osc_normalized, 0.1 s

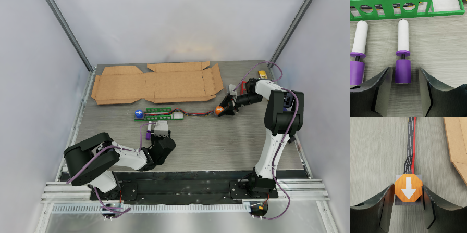R 383 -203 58, 1 90 -43, 100 -1 -2, 38. L 256 98 21, 90 -5 -43, -5 -100 0, 41. Camera -112 24 853, 50 1 -87, -1 -100 -2

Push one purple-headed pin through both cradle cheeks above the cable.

[0.000, 0.000, 0.000, 0.000, 0.000, 0.000, 1.00, 0.000, 0.000, 0.000, 0.000, 0.000, 0.000, 0.25]
